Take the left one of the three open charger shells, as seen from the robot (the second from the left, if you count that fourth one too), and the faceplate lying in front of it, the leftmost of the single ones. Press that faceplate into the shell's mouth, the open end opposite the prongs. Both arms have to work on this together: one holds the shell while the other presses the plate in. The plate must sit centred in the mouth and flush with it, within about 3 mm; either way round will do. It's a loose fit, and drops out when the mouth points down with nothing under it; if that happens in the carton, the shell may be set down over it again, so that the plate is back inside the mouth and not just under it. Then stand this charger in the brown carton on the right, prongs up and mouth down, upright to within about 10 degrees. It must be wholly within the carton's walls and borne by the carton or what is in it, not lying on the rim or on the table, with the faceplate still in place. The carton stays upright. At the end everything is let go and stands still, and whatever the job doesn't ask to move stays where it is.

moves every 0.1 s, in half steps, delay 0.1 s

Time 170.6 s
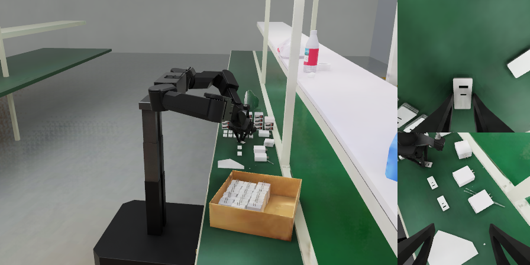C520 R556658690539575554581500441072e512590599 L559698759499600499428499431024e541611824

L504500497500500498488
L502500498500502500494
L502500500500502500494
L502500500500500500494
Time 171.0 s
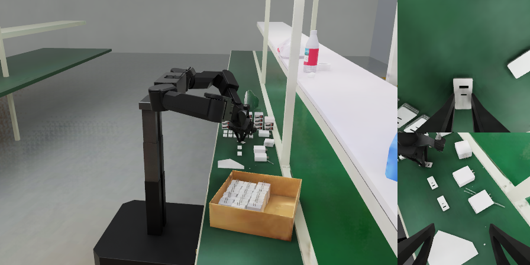C520 R556658690539575554581500441072e512590599 L559698759499600499427499431021e541611824

L502500500500500500504
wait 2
L502488500
L502476500
L501452504
L501428506498498498500
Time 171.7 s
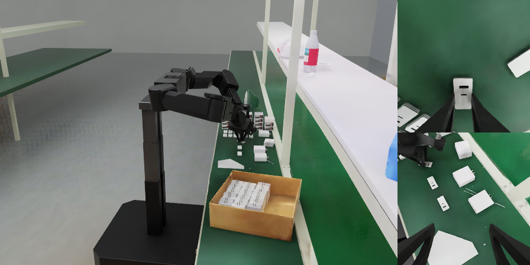C520 R556658690539575554581500441072e512590599 L560696759499600500427499431021e540610824

R510502511500498500500 L496416513492496501500
R517506520500496500500 L496414529490492503500
R521506519 L500430528492492501500
R528508524500496500500 L498430529492492501500
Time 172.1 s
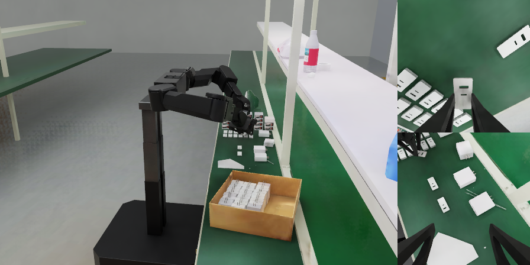C520 R558659692538575554582500442072e514590601 L560684762496600499429496430021e536604829

R537510531500494500500 L489426532491492505500
R544514536500494500500e539522533 L496418539488490502500
R546512536500494498500e535524531 L496418541488490502500
R546510536502494498500 L494420541490492501500
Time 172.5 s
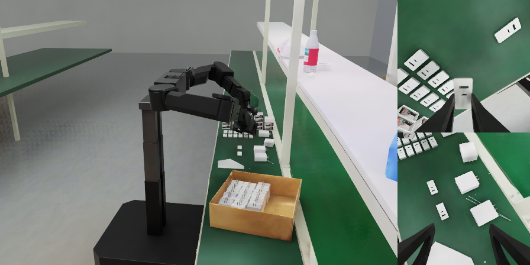C520 R563663698534576556585501447072e521592606 L558673768492599494432490427021e528599836

R548508537502494498500 L496418539490490501500
R536500523 L497444523492492499500
R538502523502498498500 L499444522490492499500
R543506532502494498500 L492432527487492506500e449470526
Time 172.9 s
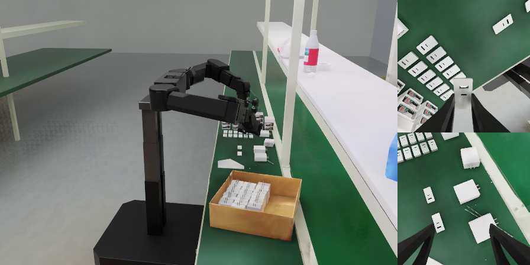C520 R568666704531576558587501451072e527595613 L557662774488599489436484425021e519595843

R546508538 L505426532486488500500e445468526
R549510543502496498500 L508430527484484502500
R553512547502492498500 L494438517477482511500
R549508533 L504448516484486502500
